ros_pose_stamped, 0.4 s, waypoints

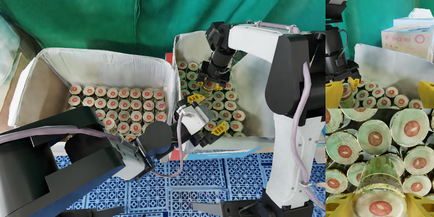R 442 -212 321, 1 1 -100, -33 -94 -1, 49. L 258 -148 461, 52 -86 5, -85 -52 -6, 81. Camera 53 5 888, 46 -5 -89, -5 -100 3
right_pose: {position: {x: 0.4418, y: -0.2116, z: 0.3207}, orientation: {x: -0.986, y: 0.166, z: -0.004, w: 0.005}}
right_gripper: {position: 0.0487}
left_pose: {position: {x: 0.2577, y: -0.1480, z: 0.4615}, orientation: {x: 0.588, y: -0.358, z: 0.642, w: 0.336}}
left_gripper: {position: 0.0807}

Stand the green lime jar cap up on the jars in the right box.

right_pose: {position: {x: 0.4364, y: -0.2172, z: 0.3096}, orientation: {x: -0.986, y: 0.168, z: 0.008, w: -0.001}}
right_gripper: {position: 0.0420}
left_pose: {position: {x: 0.2577, y: -0.1480, z: 0.4616}, orientation: {x: 0.588, y: -0.358, z: 0.643, w: 0.337}}
left_gripper: {position: 0.0804}
